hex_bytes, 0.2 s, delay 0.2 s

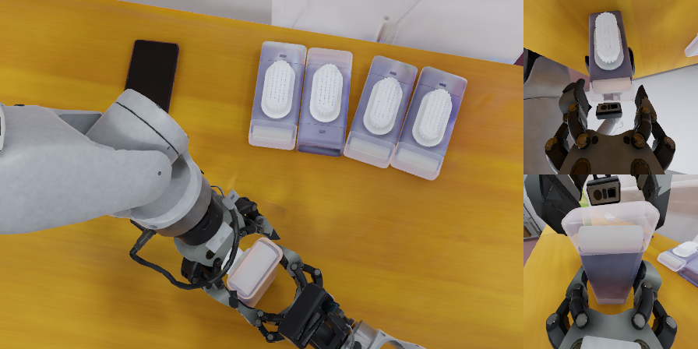R -14 777 129, -80 0 60, 60 0 80, 82. L -15 710 129, 44 86 -26, 61 -8 79, 81. Camera 882, 0 95 33, 100 0 0

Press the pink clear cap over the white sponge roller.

7FE806800800800800A8081D80481F8317587C1A83
